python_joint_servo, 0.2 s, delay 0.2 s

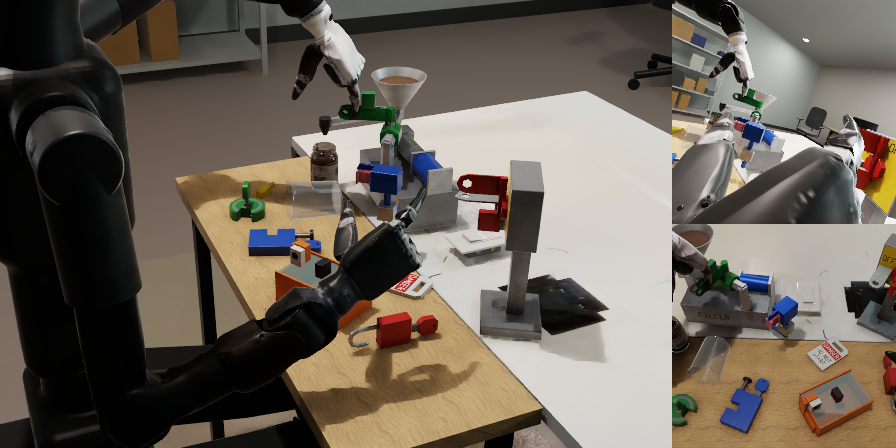R joints -4 -8 -5 -16 -5 -10 -2, 403 -187 222, 53 78 32, 70 -62 35, 97, tips 18 62 173, 19 170 183, 6 91 124, -9 97 116, -31 110 118. L joints -97 51 -89 12 -5 1 -50, 488 203 213, -30 16 -94, 81 -47 -34, 91, tips -15 71 164, -15 176 167, -3 111 116, 11 112 111, 34 113 109. Camera -107 -1126 768, 37 79 -48, 91 -42 0
right.servo_j([-0.070, -0.135, -0.089, -0.276, -0.092, -0.180, -0.028])
right.gripper.move(0.097)
right.move_thumb(0.018, 0.062, 0.173)
right.move_index(0.019, 0.170, 0.183)
right.move_middle(0.006, 0.091, 0.124)
right.move_ring(-0.009, 0.097, 0.116)
right.move_little(-0.031, 0.110, 0.118)
left.servo_j([-1.692, 0.893, -1.556, 0.214, -0.093, 0.011, -0.878])
left.gripper.move(0.091)
left.move_thumb(-0.015, 0.071, 0.164)
left.move_index(-0.015, 0.176, 0.167)
left.move_middle(-0.003, 0.111, 0.116)
left.move_ring(0.011, 0.112, 0.111)
left.move_little(0.034, 0.113, 0.109)

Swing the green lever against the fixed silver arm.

left.servo_j([-1.689, 0.900, -1.561, 0.224, -0.083, 0.006, -0.877])
left.gripper.move(0.089)
left.move_thumb(-0.015, 0.070, 0.164)
left.move_index(-0.015, 0.176, 0.166)
